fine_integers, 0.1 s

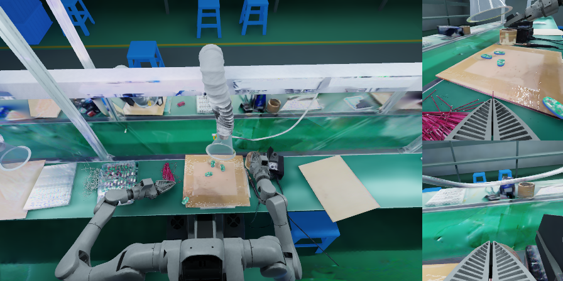R 576 -311 99, 90 -3 -43, -8 -99 -9, 1. L 432 175 37, 39 -82 -42, -91 -42 -1, 0. Camera -109 -21 1270, 56 -2 -83, -4 -100 0
57570,-31094,9880,-26267,1743,-16525,68,43185,17529,3707,18927,-12178,12213,0

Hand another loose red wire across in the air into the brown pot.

57585,-30974,9855,-26264,1741,-16523,2602,42960,17453,3911,18964,-12132,12132,0
